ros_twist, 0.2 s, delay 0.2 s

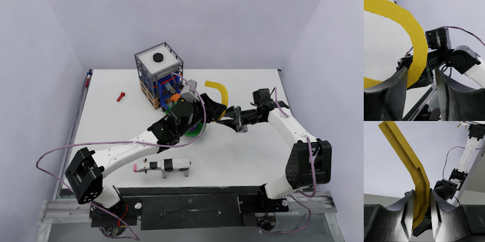R 279 -113 252, 3 95 -32, -98 -4 -19, 23. L 285 -101 325, 70 -71 -8, -41 -49 77, 42. Camera -169 60 981, 52 -3 -86, -3 -100 2

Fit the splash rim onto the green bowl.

right_twist: {linear: {x: 0.004, y: -0.003, z: 0.000}, angular: {x: -0.01, y: -0.02, z: -0.02}}
right_gripper: {position: 0.000}
left_twist: {linear: {x: 0.000, y: 0.000, z: 0.000}, angular: {x: 0.00, y: 0.00, z: 0.00}}
left_gripper: {position: 0.043}
